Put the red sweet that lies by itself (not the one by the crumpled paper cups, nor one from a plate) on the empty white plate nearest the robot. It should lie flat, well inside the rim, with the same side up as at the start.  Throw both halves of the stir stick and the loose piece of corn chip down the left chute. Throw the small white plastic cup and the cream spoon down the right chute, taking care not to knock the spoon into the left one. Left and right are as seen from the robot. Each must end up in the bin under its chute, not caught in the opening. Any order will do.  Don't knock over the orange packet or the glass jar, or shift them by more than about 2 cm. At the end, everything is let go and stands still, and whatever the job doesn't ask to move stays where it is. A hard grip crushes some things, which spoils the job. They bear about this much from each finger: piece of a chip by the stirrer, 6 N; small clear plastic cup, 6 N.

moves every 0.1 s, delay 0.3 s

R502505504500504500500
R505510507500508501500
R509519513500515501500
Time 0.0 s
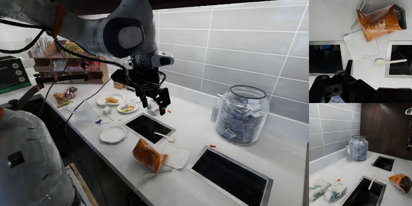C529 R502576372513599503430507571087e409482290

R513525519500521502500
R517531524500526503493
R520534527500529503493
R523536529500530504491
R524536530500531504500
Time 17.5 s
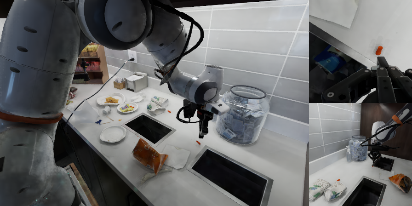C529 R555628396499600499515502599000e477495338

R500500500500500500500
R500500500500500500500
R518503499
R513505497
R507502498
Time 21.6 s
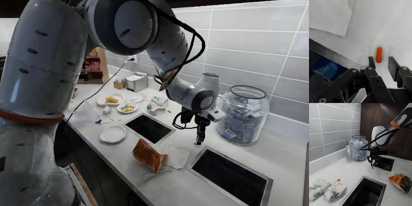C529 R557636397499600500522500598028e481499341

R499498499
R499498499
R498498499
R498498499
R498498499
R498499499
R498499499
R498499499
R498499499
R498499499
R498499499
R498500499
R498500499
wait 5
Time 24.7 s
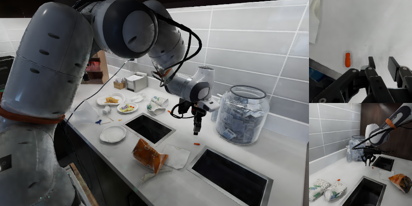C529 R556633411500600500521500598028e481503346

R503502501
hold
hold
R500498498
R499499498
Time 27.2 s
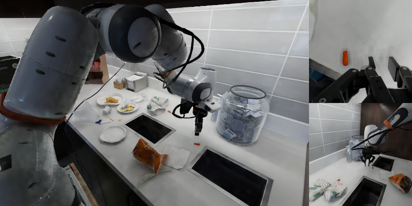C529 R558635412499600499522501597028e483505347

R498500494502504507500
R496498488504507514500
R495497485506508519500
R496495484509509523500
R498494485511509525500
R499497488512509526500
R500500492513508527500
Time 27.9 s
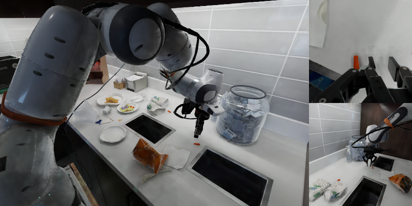C529 R555634406487599502530502596028e485505343

R502505498514507527500
R504507502516506527500
R507509506516505528500
R509510507517503528500
R511511510517502527500
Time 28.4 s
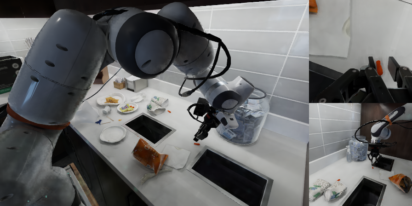C529 R552631396454587517541504591028e494510334

R512512511517502526500
R513512512516502523500
R513512512515502520500
R512511512513501516500
R511510511511501512500
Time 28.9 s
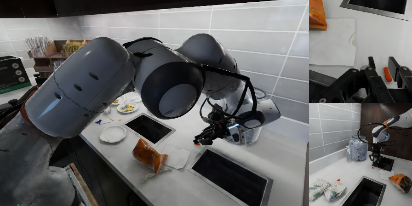C529 R551631394431566529543505590028e504525329

R510508511508501508500
R509507511506502505500
R507505511504502503500
R506504510503502502500
R504504509503502502500
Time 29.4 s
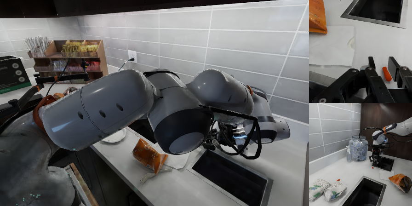C529 R552633395421550536543502590028e511543327

R504505509502502502500
R503506507
R503505505
R503503504
R502500502
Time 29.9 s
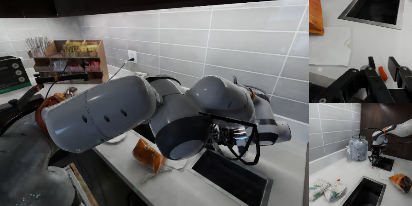C529 R553633396421547538544501590028e511547328

R501499501
hold
R500499498
R499500497
R499500497
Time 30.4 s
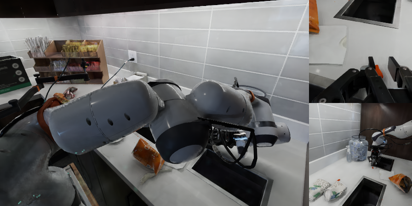C529 R554634398421547539544500590028e511549328

R499499498
R499499499
R498499499
R498499500
R498499500
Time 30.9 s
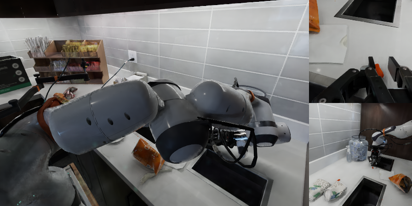C529 R554634397421548539544501590028e511549329

R498499499
R499499499
R499499499
R499499499
hold
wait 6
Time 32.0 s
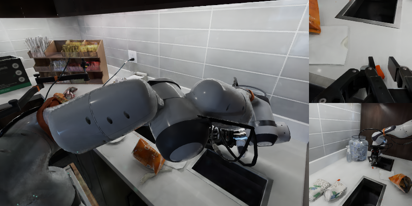C529 R554634397421548538544502590028e511549329

R501504500
R501506501
R501509501
R502512501
R502511502501500499500
R503513503
R503514503
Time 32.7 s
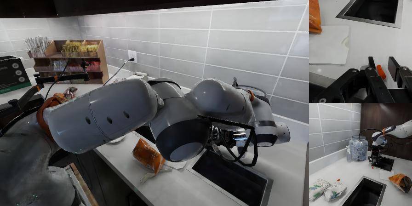C529 R553634397421547538544501590028e511549329

R503516503
R503518503
R504517503
R504514504
R505511504
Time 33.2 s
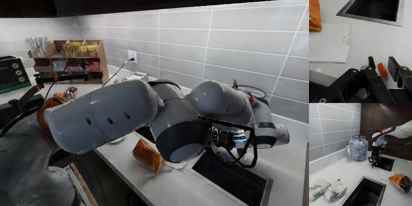C529 R553636396421547538544501590028e511549329

R506509504
R506509504
R506509504
R506508504
R505506503
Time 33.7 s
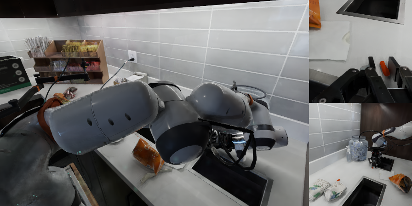C529 R553638396420547538544501590028e512551329

R500500500500500500500
R500500500
hold
hold
R502500500499500499472
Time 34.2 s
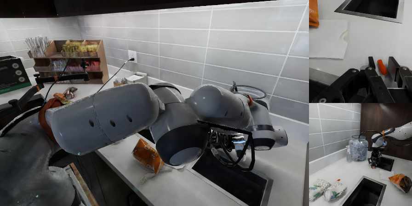C529 R553638397421547538544500590028e512552329

R504500501499501499472
R504500501499501499475
R504501501499501499485
R504501501499500499490
R504501501499500499490
R503501501499500499490
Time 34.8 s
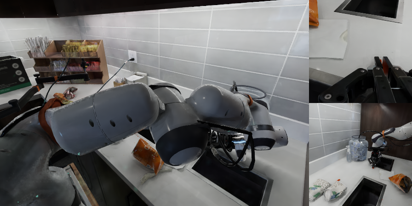C529 R553638397421547539544500590009e512552329

R503501500
R502501500
R502501499
hold
hold
